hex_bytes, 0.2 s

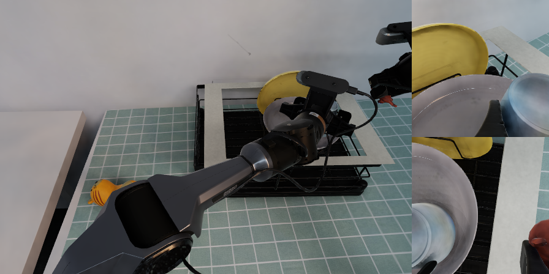R 369 348 431, -6 89 46, 99 0 13, 26. L 249 386 421, 53 38 75, 82 -2 -57, 58. Camera 577, -3 74 67, 100 4 0

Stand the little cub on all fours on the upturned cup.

800800800800800800C1B7CE80281980B80980373E
